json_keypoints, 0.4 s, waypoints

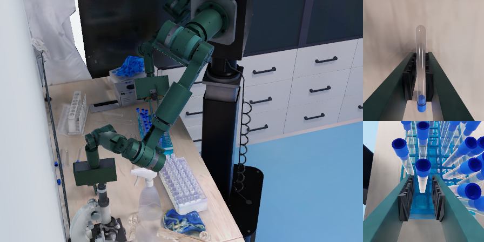R 269 18 90, -27 57 -78, 89 45 2, 23. L 378 456 20, 7 -16 -98, -91 -41 0, 11. Base. Head 12 65. Camera -228 1655 1352, 18 -77 -61, -97 -23 0
{"right": {"points": [301.0, -50.1, 182.8, 249.8, 8.7, 89.2, 288.0, 27.8, 90.0]}, "left": {"points": [369.1, 475.2, 138.0, 363.6, 449.2, 19.9, 392.0, 461.9, 19.9]}, "base": [0.0, 0.0, 0.000], "head": [0.201, 1.127]}

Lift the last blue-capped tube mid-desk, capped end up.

{"right": {"points": [308.9, -66.5, 203.9, 257.9, -7.3, 110.4, 296.0, 11.4, 111.0]}, "left": {"points": [351.1, 463.5, 196.6, 364.2, 437.7, 79.4, 390.6, 442.4, 84.5]}, "head": [0.200, 1.126]}
